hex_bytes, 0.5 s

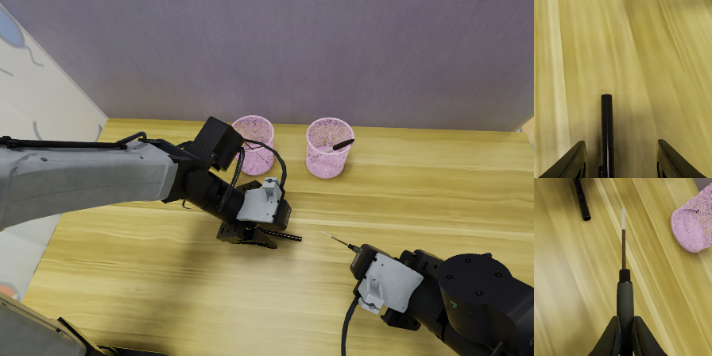R 136 469 119, -40 62 67, 45 -50 74, 9. L -20 510 183, 67 71 -21, -27 -3 -96, 44. Camera 550, -5 86 50, 100 6 0

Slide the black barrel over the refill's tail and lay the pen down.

800800800800800800F667FA7DA81880B8007EF8B4
